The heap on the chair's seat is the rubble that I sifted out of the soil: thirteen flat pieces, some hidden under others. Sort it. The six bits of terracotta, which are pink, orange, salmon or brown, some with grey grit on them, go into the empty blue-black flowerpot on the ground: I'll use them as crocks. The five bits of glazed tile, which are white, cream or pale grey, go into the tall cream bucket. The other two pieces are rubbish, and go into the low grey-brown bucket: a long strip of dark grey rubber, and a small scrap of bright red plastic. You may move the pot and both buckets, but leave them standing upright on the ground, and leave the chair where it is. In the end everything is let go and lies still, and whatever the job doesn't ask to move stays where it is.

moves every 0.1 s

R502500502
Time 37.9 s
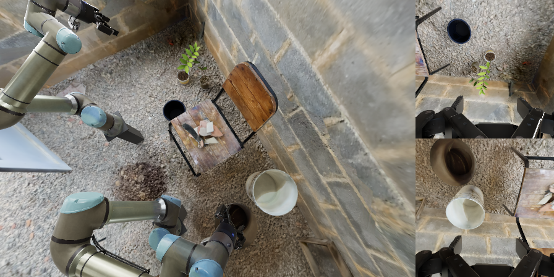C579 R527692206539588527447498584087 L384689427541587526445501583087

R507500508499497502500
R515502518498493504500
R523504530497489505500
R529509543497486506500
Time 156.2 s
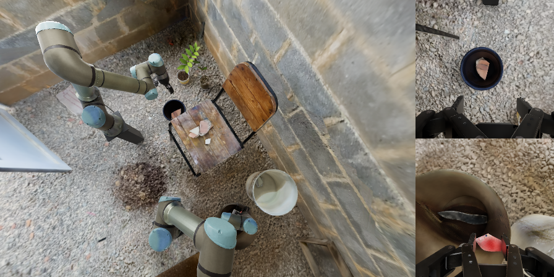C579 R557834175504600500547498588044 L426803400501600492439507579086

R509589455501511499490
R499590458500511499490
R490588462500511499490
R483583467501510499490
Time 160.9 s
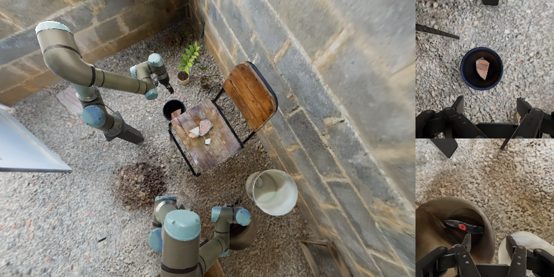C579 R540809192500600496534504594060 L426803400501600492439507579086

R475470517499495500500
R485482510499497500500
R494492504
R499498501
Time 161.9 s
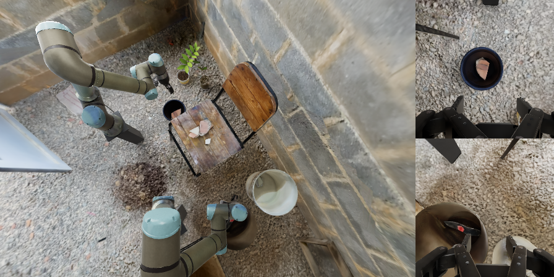C579 R536802199500600496527504596060 L426803400501600492439507579086

R519487560501489500500
R518482581501486500500
R512478600501484500500
R501474616501482500500
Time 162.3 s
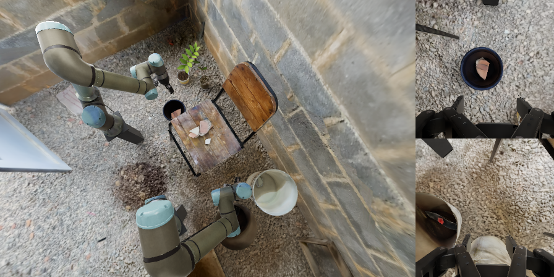C579 R542795230501600497510503599060 L426803400501600492439507579086

R487470628501481500500
R469467634501480500500
R452466634501481501500
R437466626501481501500
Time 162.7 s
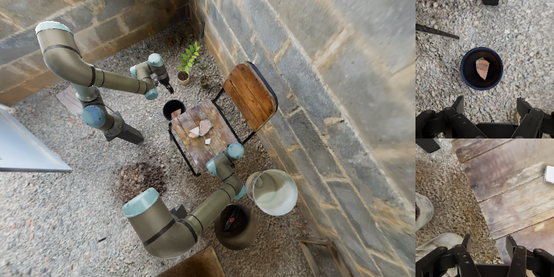C579 R530783278501600499485502599060 L426803400501600492439507579086

R427468614501482501500
R424471597501484501500
R429475577501487501500
R441480555501490501500
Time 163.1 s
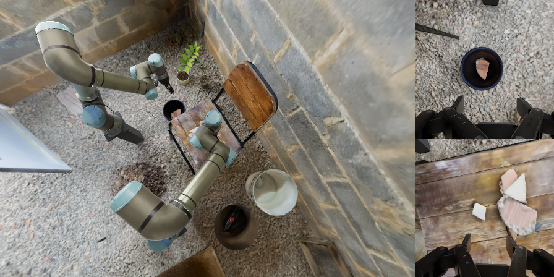C579 R503772312500600500466500594060 L426803400501600492439507579086

R461488533500494500500
R483496514
R497500504
hold
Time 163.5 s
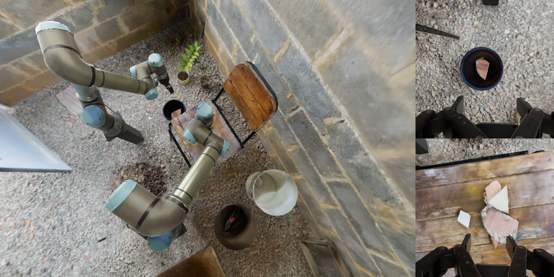C579 R496770318500600500462500593060 L426803400501600492439507579086

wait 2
R482516501493495500500
R447541501479485500500
R433550500473480499500
R457532500482486499500
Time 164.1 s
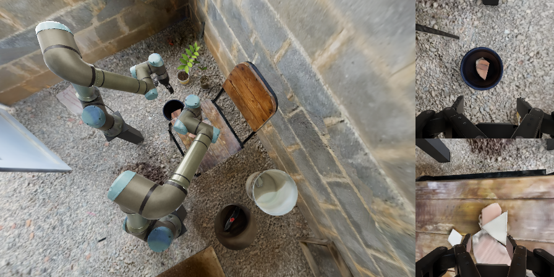C579 R480782318503597477448521583060 L426803400501600492439507579086

R488509499495495500500
R500500500
hold
hold
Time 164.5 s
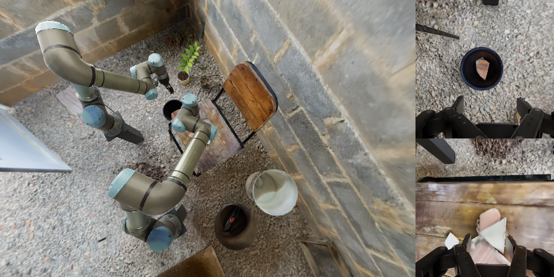C579 R478784318503597475446522581060 L426803400501600492439507579086

hold
R499505500505502500520
R498510499510504500520
R498514498513505501519
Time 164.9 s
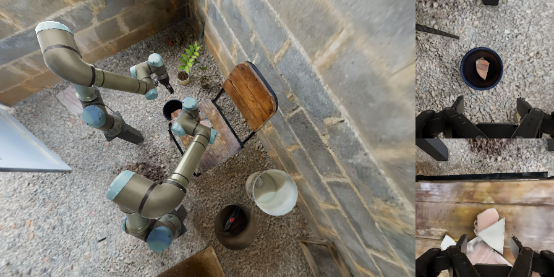C579 R478786318502598483448516584077 L426803400501600492439507579086

R498513499513505501507
R498514499513504501500
R498514499513504501500
R499514499508503501500
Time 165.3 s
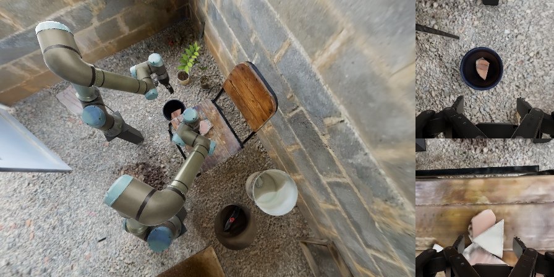C579 R477791318501600499453501588080 L426803400501600492439507579086

R500514499503502501500
R501512500
R500511499
R500508500
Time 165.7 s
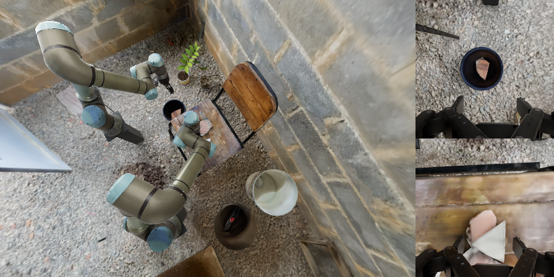C579 R477795318500600500454500589080 L426803400501600492439507579086

R500506499
R500504500500500500460
R500502499500500500460
R499502500500500500460
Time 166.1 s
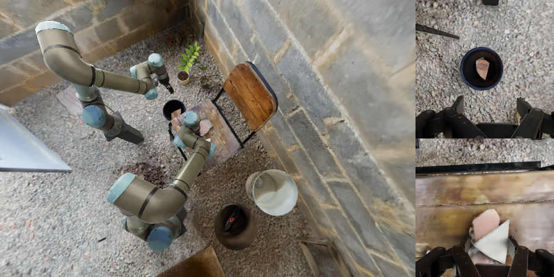C579 R477796318500600501454500589059 L426803400501600492439507579086

R499502499500500500475
R500501500500500500486
R499501499500500500486
R499501499499500500486
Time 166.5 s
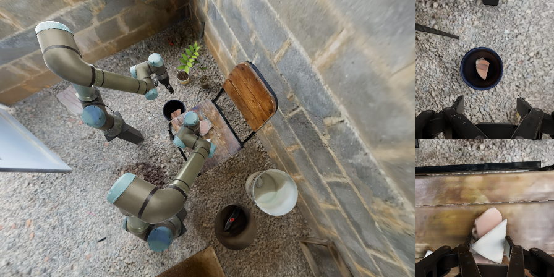C579 R477796318501600501454500589053 L426803400501600492439507579086

hold
hold
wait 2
R500496500
R500490500
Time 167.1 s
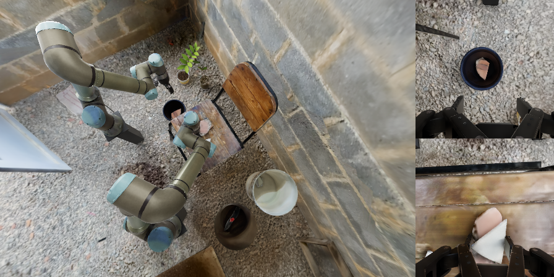C579 R477795317500600500454500589053 L426803400501600492439507579086

R500485500
R501482501
R501482501
R501482501
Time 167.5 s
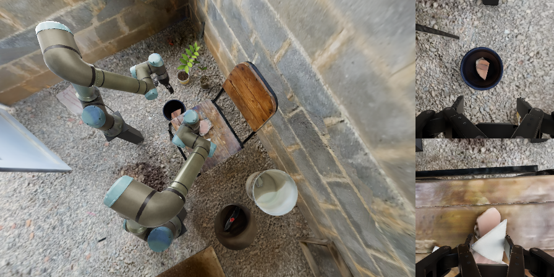C579 R477790317500600499454501589053 L426803400501600492439507579086

R501482502
R501482502
R501487502
R500493501
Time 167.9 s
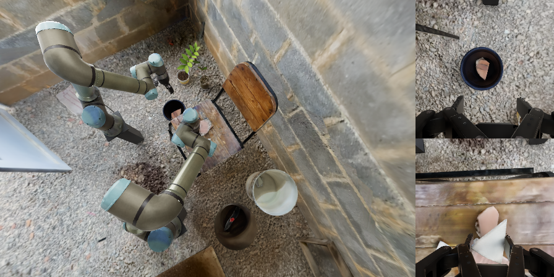C579 R477786317500600500454501589053 L426803400501600492439507579086

R500497501
R500497501
R500497501
R500497501
R501498500
hold
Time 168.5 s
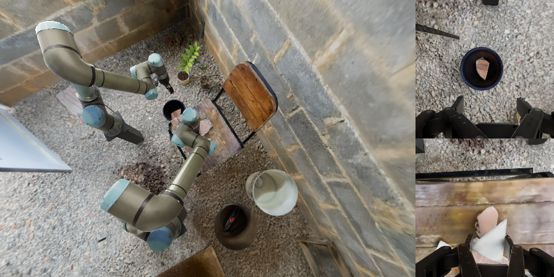C579 R477785317500600500454500589053 L426803400501600492439507579086

hold
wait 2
R508501498
R529501491500502500490
R559502479500505500490
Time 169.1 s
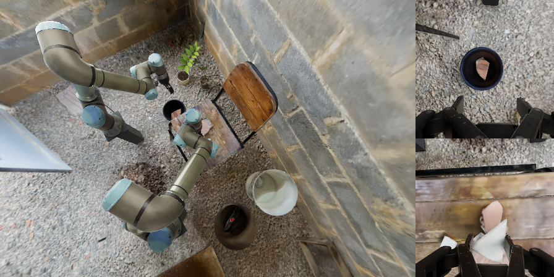C579 R484785315500600500455500589053 L426803400501600492439507579086

R588504464499508500490
R609505447499510500490
R622505429498512500490
R626507410498513500490
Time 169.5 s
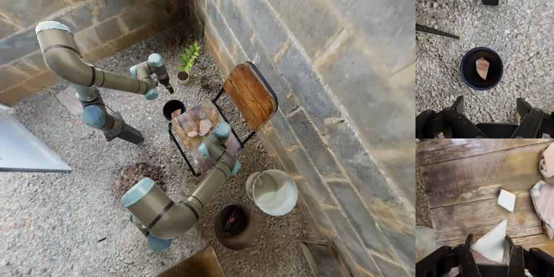C579 R524786295501600498467502594053 L426803400501600492439507579086

R580505438498508500490
R576506428498508501490
R580506410498510501490
R570505420499509501490
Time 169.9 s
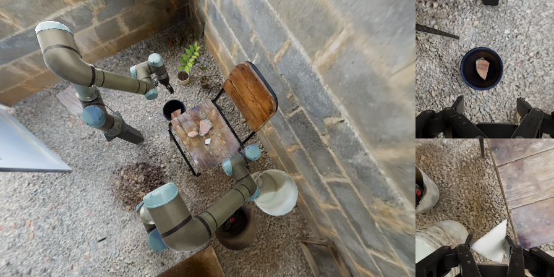C579 R555787265500600496479504598053 L426803400501600492439507579086

R557505420499508501490
R554505409499509501490
R564507379498512502490
R545506396499510502490
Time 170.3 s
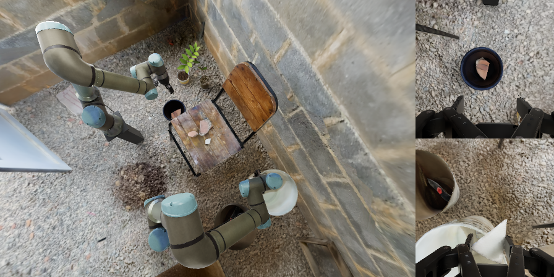C579 R576789230498600495491505599053 L426803400501600492439507579086

R530505419499507501490
R517503450500504500490
R506503478
R501501495
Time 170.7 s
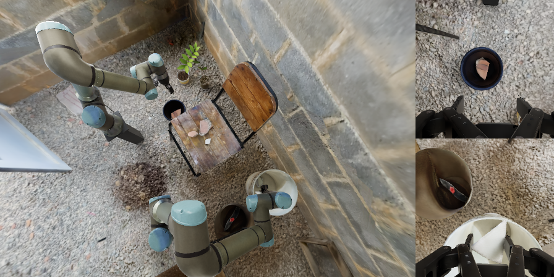C579 R582790213497600495496505600053 L426803400501600492439507579086

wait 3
R503504501
R513513504500497501490
R528526508500492502490
R542541513500488502490
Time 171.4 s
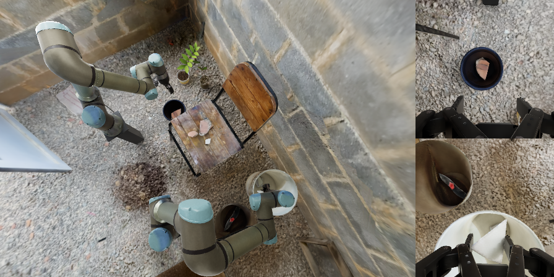C579 R588795214496600495490505599053 L426803400501600492439507579086

R550557516501485502490
R555572518501483502490
R554586520501480503490
R550598521501479503490
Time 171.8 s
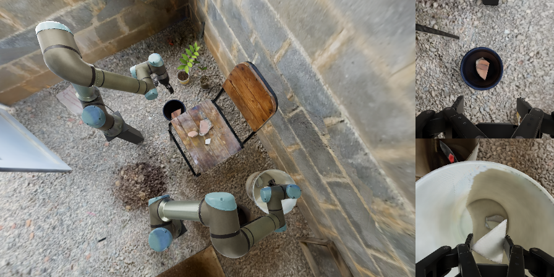C579 R608822221495600495468503595053 L426803400501600492439507579086

R542607521501479503490
R533612521502479503490
R522612519501480503490
R512608517501481503490
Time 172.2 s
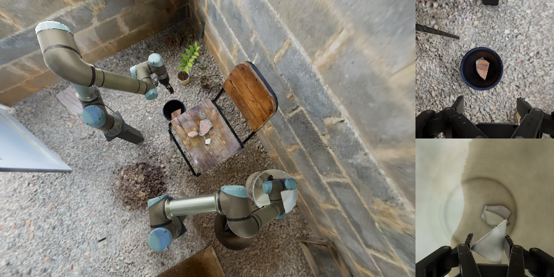C579 R620861228493600495444500583053 L426803400501600492439507579086

R503597513501483502490
R498583510501486502490
R495564508501489501490
R495541505501493501490
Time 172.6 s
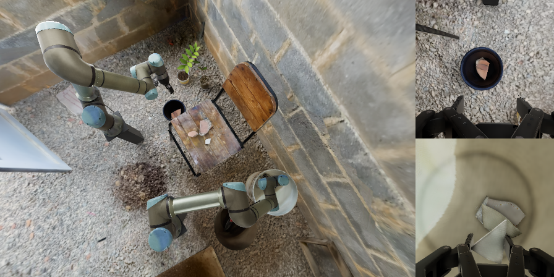C579 R620889231492600495431498572053 L426803400501600492439507579086

R496519502501497501490
R498506501
R499502500
R499502500
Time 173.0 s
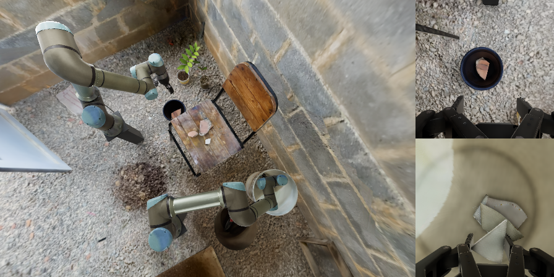C579 R620892232491600495430497571053 L426803400501600492439507579086

R499502500
hold
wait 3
R500501500500500500516
R500501500500500500516
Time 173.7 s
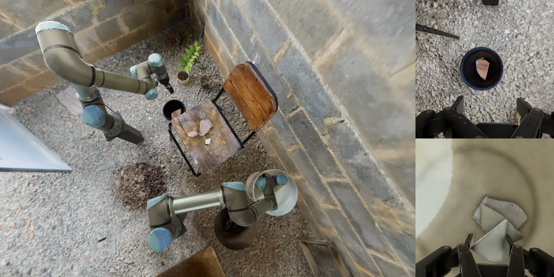C579 R620892232491599495430497571056 L426803400501600492439507579086

R500500500500500500516
R500499500500500500509
hold
hold
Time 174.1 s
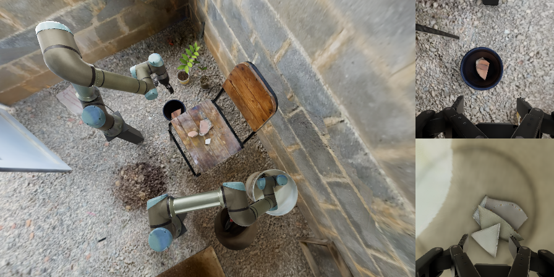C579 R619893232491599495430497571068 L426803400501600492439507579086

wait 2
R501494500
R501482500
R501463499500501500500
R500444497500502500500
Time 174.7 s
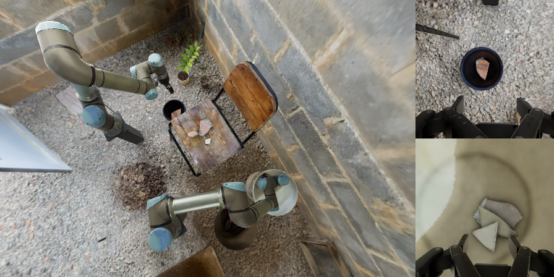C579 R619884231491599495430497572068 L426803400501600492439507579086

R497428495500503500500
R491416494499503500500
R483407493499503500500
R475401490500504500500
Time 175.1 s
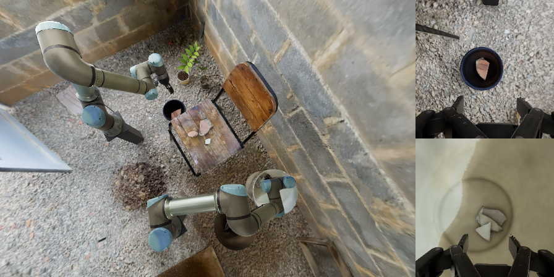C579 R615853229490599495433497574068 L426803400501600492439507579086

R465399489500504500500
R456402487500504500500
R449407487500504500500
R444416486500504500500
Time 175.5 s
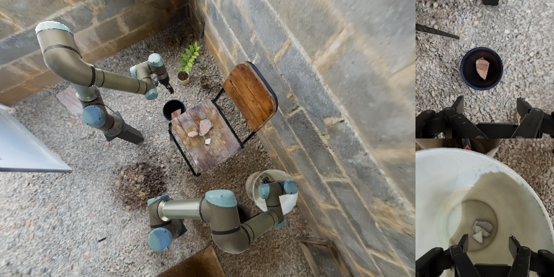C579 R598818225490599496437497578068 L426803400501600492439507579086

R441426486500504500500
R441437487
R445448487500503500500
R452461490
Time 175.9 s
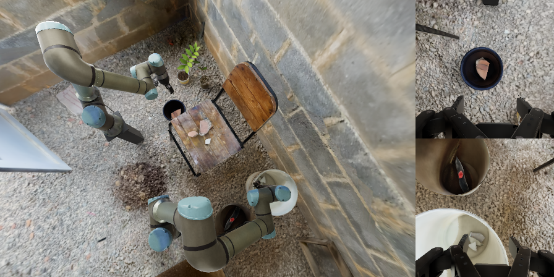C579 R577796220489599496440497580068 L426803400501600492439507579086

R464473492
R477484495
R491493498
R498498499
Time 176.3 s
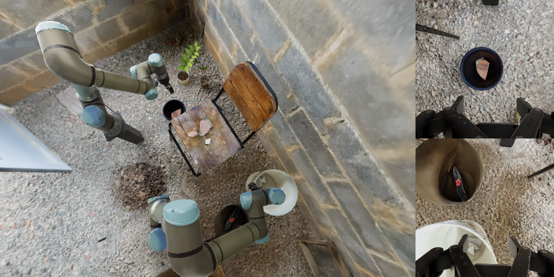C579 R569790218489599496441497581068 L426803400501600492439507579086

hold
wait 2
L508498496501503500500
L529493485501512499500
L558484466502524499500
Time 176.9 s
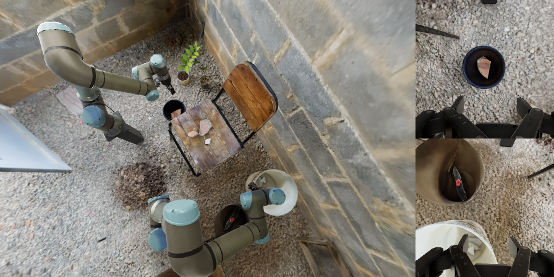C579 R569790218489599496441497581068 L432801396501600493446506584086

L583476442502536499500
L596469417503544499500
L599463394503549499500
L562475426502532500500
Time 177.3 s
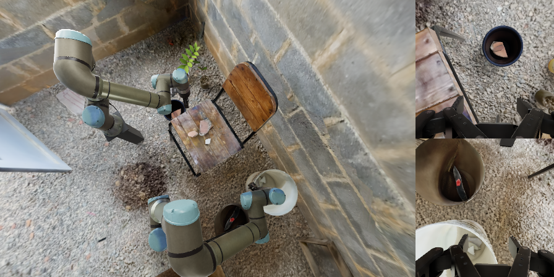C579 R569790218489599496441497581068 L465790366499600496497504600086

L554473415502533500500
L551468396502538499500
L545472408501533499500
L530474414501529499500
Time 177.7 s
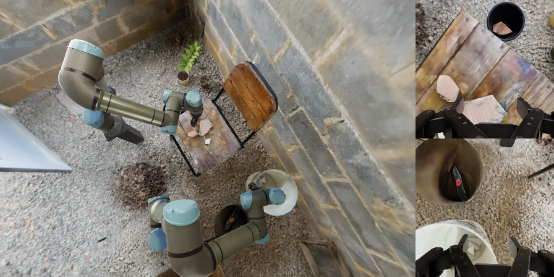C579 R569790218489599496441497581068 L482780335499600498537502593086

L523474412501529500500
L523468394501534499500
L510481435501521500500
L503492471501509500500
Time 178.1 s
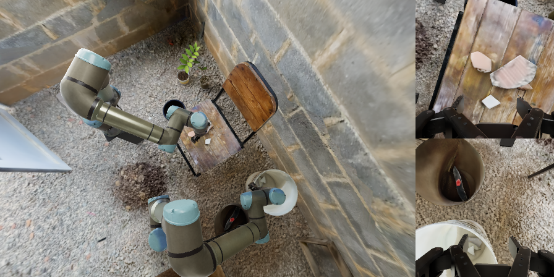C579 R569790218489599496441497581068 L488771305500600500565500576086

L501498493
hold
hold
hold
L491510505
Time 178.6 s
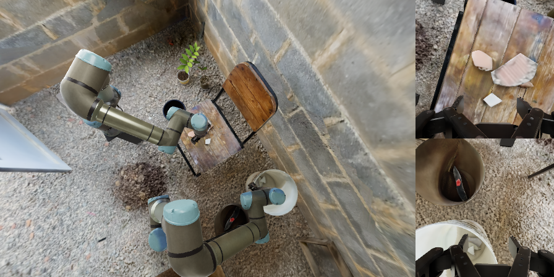C579 R569790218489599496441497581068 L488771305500600500566500575086

L469532517
L447549529
L449543528
L472521515
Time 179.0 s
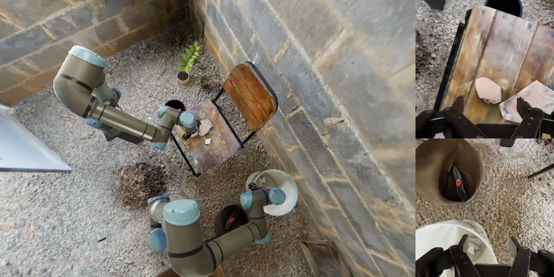C579 R569790218489599496441497581068 L473785313499600500566500575086

L493505504
hold
hold
hold
L500504501500502499489
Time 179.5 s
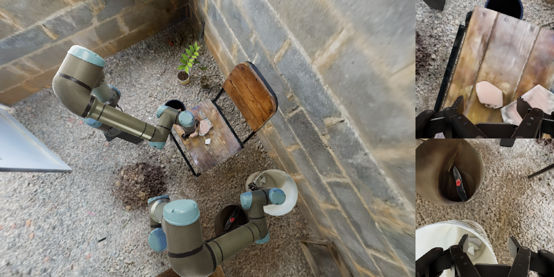C579 R569790218489599496441497581068 L472786313500600500566500575086

L500508501500503499489
L499512502500505500490
L498514501500505501500
L498514502500505501500
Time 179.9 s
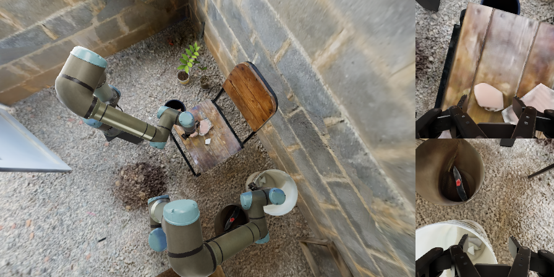C579 R569790218489599496441497581068 L472790314500600500570500571075

L498514501500504500500
L499514501
L498515500
L499513500
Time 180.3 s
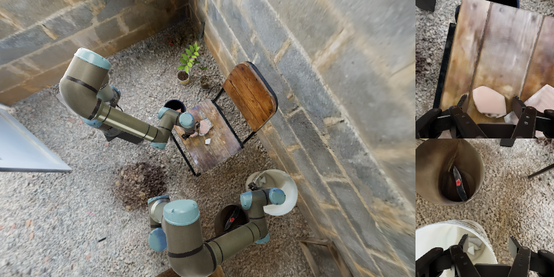C579 R569790218489599496441497581068 L472794314500600500572500569075

L499511500
L499507500
L499505500
L499503500500500500467
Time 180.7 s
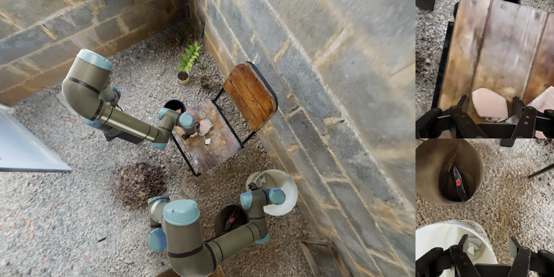C579 R569790218489599496441497581068 L471796314500600500572500569074

L499502500500500500467
L499502500500500501469
L499501500500500501485
L499501500500500501485
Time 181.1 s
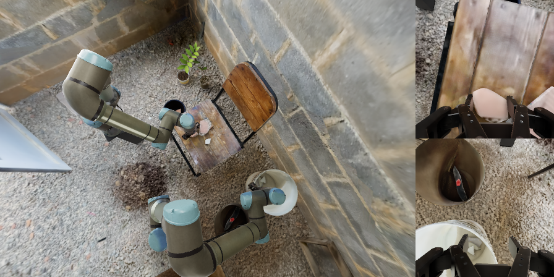C579 R569790218489599496441497581068 L472797314500600500572500569058

L499501500500500500485
hold
hold
hold
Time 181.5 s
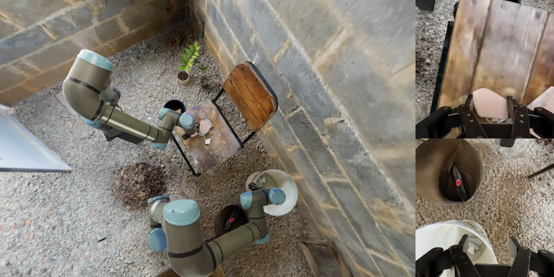C579 R569790218489599496441497581068 L471797314500600500572500569058

hold
L499495500
L499490500
L500485500
L501483499
L501483499
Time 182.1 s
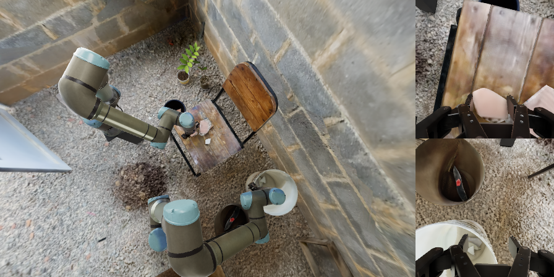C579 R569790218489599496441497581068 L471792314499600500572500569058

L501483500
L501483500
L501483500
L501489500
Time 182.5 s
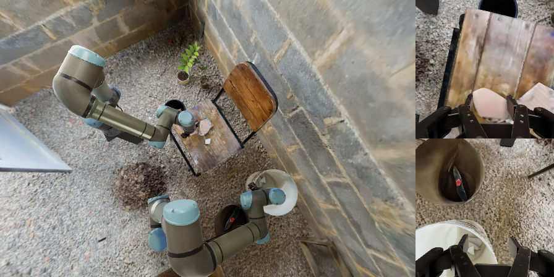C579 R569790218489599496441497581068 L471787314500600500572500569058

L501494499
hold
hold
hold
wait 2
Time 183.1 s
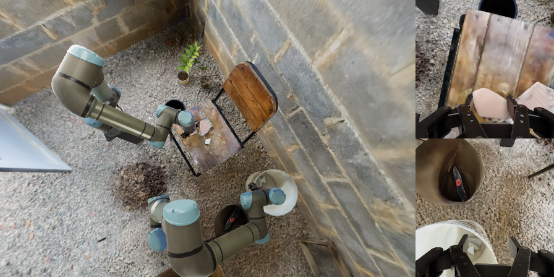C579 R569790218489599496441497581068 L471786314500600500572500569058

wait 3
L498501509500498500490
L493502533499491500490
L482504566499480500490
L468505594498470500490
L452506610498463501490
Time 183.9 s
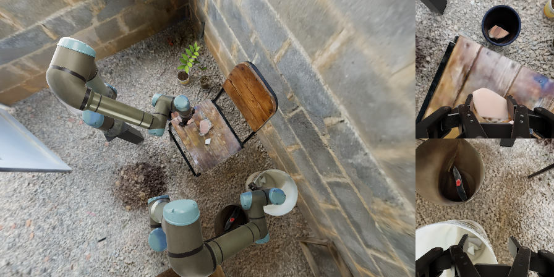C579 R569790218489599496441497581068 L463787339500600499551501586057

L436507616498458501490
L422508612498456501490
L414509599498456500490
L413509582498459500490
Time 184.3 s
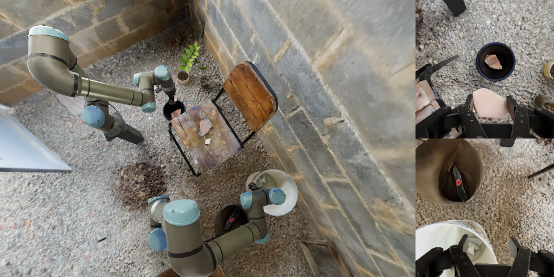C579 R569790218489599496441497581068 L436790378501600496498504600057

L419508563498464500490
L435507543499473500490
L458504524499483500490
L481503510500492500490
